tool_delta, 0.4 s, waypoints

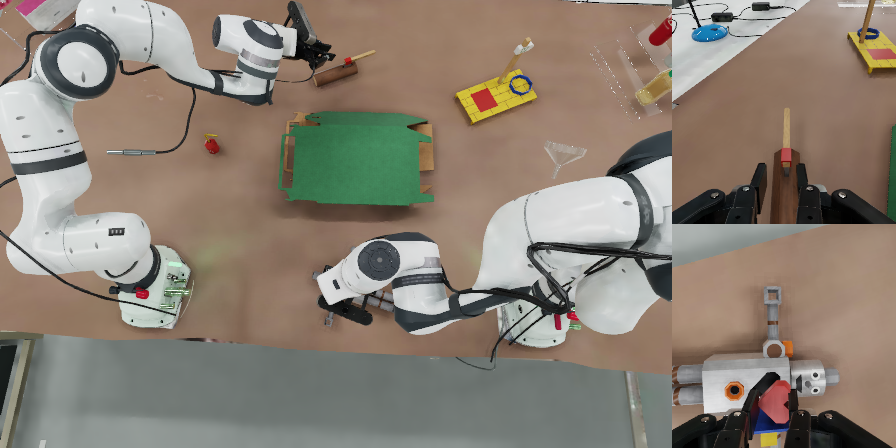R 31 1005 121, -14 99 2, -93 -14 33, 29. L -14 985 793, 75 59 31, 39 -1 -92, 29. Camera 1114, 1 96 26, 100 -1 0

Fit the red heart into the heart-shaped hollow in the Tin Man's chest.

R499497515499499499471 L500500500500500500501
